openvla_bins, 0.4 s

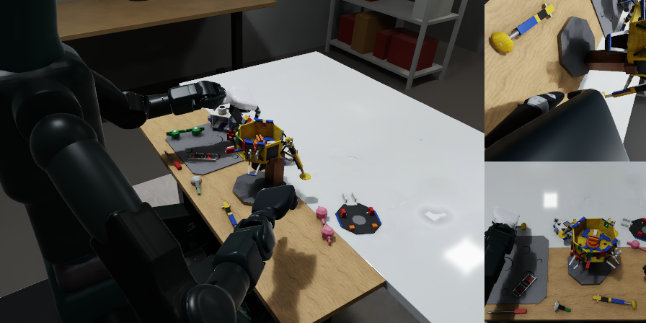R 72 105 972, 5 10 99, 22 -97 9, 3, tips -32 70 211, -23 93 205, -28 67 143, -46 80 131, -69 90 130. L 37 -137 1388, 38 58 72, 74 -66 14, 24, tips 7 72 218, 2 116 214, 16 74 153, 34 84 140, 58 94 142. Camera 747, -1 -81 -58

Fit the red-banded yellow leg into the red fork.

126 134 129 128 128 129 1 128 128 128 128 128 128 128 128 128 128 128 128 128 128 128 127 127 140 134 120 130 84 128 128 128 128 128 128 128 128 128 128 128 128 128 128 128
